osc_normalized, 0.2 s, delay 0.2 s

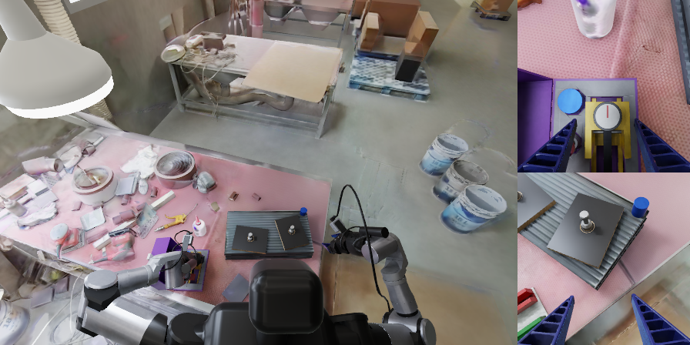R 398 -294 250, 52 39 -76, 60 -80 0, 62. L 395 326 94, 56 -3 -83, -5 -100 0, 64. Camera -73 43 1234, 66 -3 -75, -2 -100 2

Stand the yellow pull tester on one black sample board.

[0.000, 0.000, 0.000, 0.000, 0.000, 0.000, -0.21, 0.013, -0.001, -0.036, 0.000, 0.000, 0.000, -0.25]
